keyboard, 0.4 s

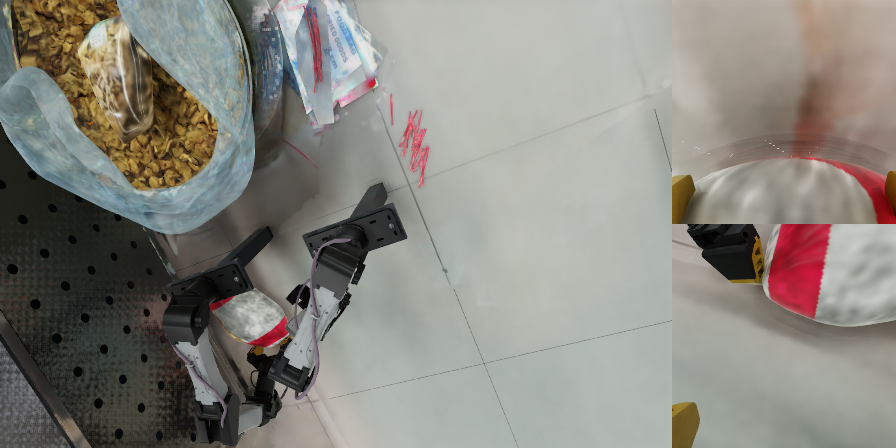R -366 1187 -712, -57 58 -59, -72 -1 69, 94. L -498 1263 -881, -14 93 35, -92 2 -40, 94. Camera 1303, -21 92 -33, 97 23 0

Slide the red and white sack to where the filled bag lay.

R> x1 L> a9 r2 w18 i1
